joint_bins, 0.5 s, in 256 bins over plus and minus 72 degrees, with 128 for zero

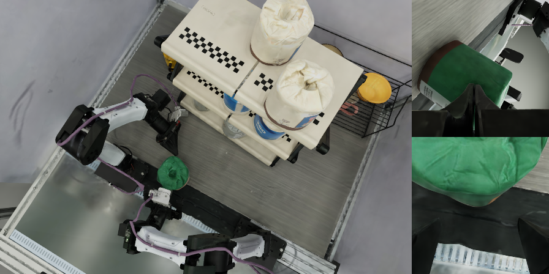R joints 111 128 94 -77 54 108, -21 73 54, 82 10 -57, 18 -98 9, 90. L joints -9 89 38 -46 58 -8, 141 134 83, -18 -83 -52, 15 -55 82, 0. Camera 70 -35 988, 19 10 -98, 47 -88 0

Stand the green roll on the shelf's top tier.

118 125 119 142 132 116 221 113 126 126 135 126 119 0
